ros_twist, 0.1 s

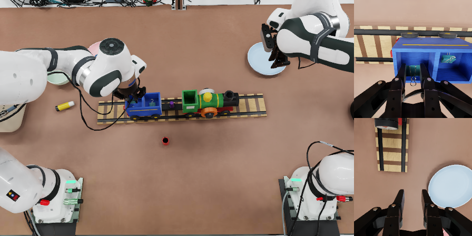R 444 -362 243, 0 -1 -100, 99 10 0, 31. L 339 209 134, -1 1 -100, 6 -100 -1, 26. Camera -94 16 1035, 36 1 -93, -1 -100 -1

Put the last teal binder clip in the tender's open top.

right_twist: {linear: {x: 0.000, y: 0.000, z: 0.000}, angular: {x: 0.00, y: 0.00, z: 0.00}}
right_gripper: {position: 0.031}
left_twist: {linear: {x: 0.002, y: -0.001, z: -0.037}, angular: {x: 0.00, y: 0.00, z: 0.00}}
left_gripper: {position: 0.000}
